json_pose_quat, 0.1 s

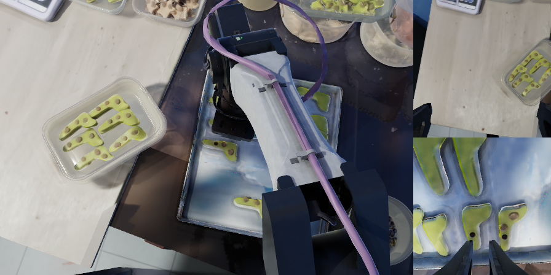R 380 -77 66, -2 -1 -100, -100 4 2, 13. L 278 300 328, 47 2 -88, 2 -100 -1, 90. Camera 156 -74 756, 26 6 -96, 21 -98 0
{"right": {"position": [0.380, -0.077, 0.066], "rotation": [0.008, 0.694, -0.720, -0.003], "gripper": 0.013}, "left": {"position": [0.278, 0.300, 0.328], "rotation": [0.007, -0.970, -0.009, -0.243], "gripper": 0.090}}

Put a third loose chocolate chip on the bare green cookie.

{"right": {"position": [0.359, -0.120, 0.083], "rotation": [0.007, 0.665, -0.747, -0.003], "gripper": 0.014}}
